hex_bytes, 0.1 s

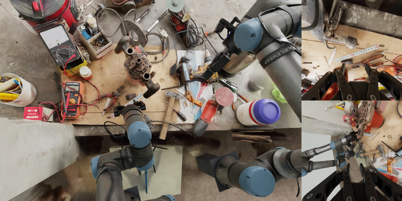R 296 590 211, -52 56 -65, 34 83 44, 36. L 7 849 141, -15 87 47, -97 -3 -25, 68. Camera 908, 14 97 18, 99 -14 0

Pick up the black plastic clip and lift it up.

8008008008008008009737EB7B78428077857FA3AB
